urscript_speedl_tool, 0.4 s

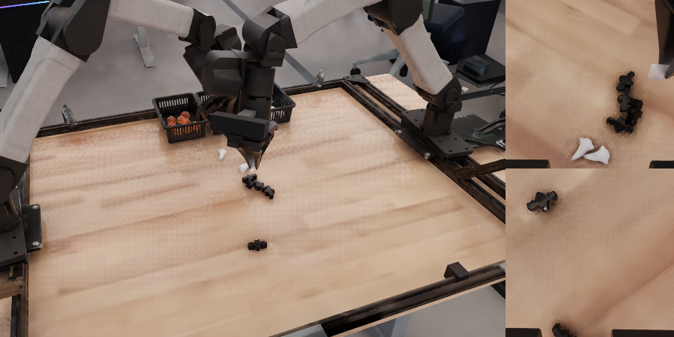R 5 510 745, -10 97 -24, -95 -2 30, 9. L -41 523 873, 55 71 -44, -61 -2 -79, 18. Camera 595, 0 57 82, 100 0 0

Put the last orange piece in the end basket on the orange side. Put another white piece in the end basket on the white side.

speedl(in_tool([-0.235, 0.059, -0.103, -0.20, 0.05, 0.64]), a=5) # right
rq_move(255) # right
speedl(in_tool([-0.150, -0.054, -0.209, 0.92, -0.13, -0.93]), a=5) # left
rq_move(255) # left
